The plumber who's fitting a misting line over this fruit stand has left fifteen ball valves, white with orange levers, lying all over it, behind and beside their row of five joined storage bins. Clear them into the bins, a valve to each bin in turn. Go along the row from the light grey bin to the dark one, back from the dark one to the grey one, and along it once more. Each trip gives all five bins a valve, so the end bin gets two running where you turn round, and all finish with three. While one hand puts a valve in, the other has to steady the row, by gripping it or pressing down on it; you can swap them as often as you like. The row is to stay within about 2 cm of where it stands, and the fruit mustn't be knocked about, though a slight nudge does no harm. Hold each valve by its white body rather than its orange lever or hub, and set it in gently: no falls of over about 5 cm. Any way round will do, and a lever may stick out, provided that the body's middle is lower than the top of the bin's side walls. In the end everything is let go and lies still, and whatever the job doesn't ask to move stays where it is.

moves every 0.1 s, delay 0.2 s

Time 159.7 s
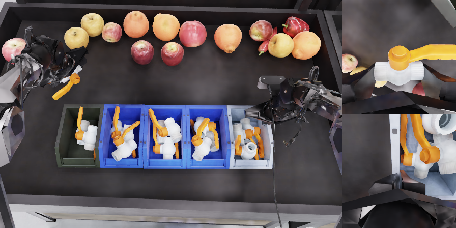C562 R574696352500599517400500501003 L429684379493593536435522428070

L511518401470444485490
L512521395469446490490
L512524390468449494490
L511536402473463497490
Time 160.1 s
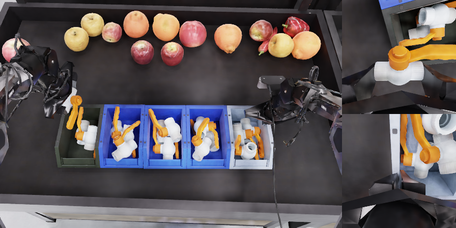C562 R574696352500599517400500501003 L432682353497599511492511401070

L508547414478476499490
L504553442483488500490
L501554463487494501490
L499546476488497501490
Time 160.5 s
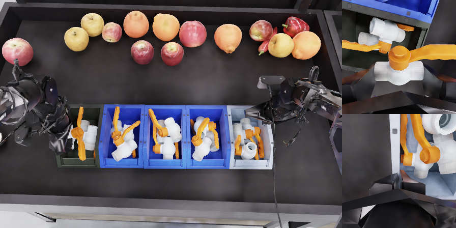C562 R574696352500599517400500501003 L435690330499600496524497403070

L498542474487498501490
L498534472485498501514
L498529470485498501510
L498525470484498501506
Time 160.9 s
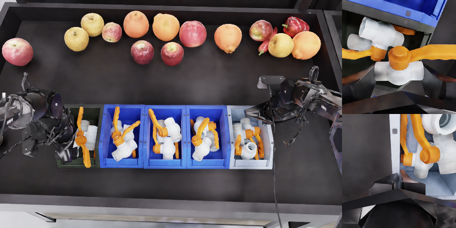C562 R574696352500599517400500501003 L435697331499600499526499403073

L498523470484499501500
L498513471484499501500
L499503472484499501500
L492488463484503500500
